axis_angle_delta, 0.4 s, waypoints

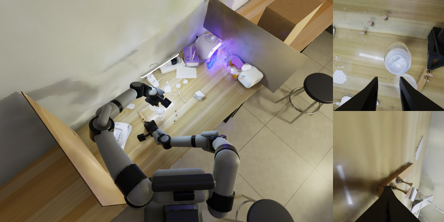R 419 163 15, 68 50 -54, 43 32 84, 0. L 476 74 174, -5 -25 -97, -75 65 -12, 27. Camera -39 50 1174, 42 -2 -91, -4 -100 0

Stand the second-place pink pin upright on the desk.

right position: -0.2 -0.3 -0.6; rotation: -0.57 0.81 -0.15 1.4
left position: -2.1 10.3 -4.9; rotation: 0.09 -0.04 -1.00 17.3; gripper: 2.8
